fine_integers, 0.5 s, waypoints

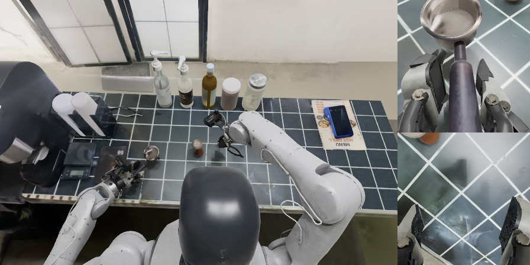R 455 -61 171, 25 24 -94, 71 -70 1, 85. L 352 298 81, 74 -58 -34, -61 -79 1, 29. Camera 16 22 1070, 46 3 -89, 5 -100 -1
45496,-6083,17093,-27449,-11589,-4939,8491,35172,29796,8106,21781,-7356,15178,2886

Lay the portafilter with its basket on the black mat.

45383,3382,14734,-27501,-11470,-5128,8004,36934,40606,8772,24940,-2105,17165,0
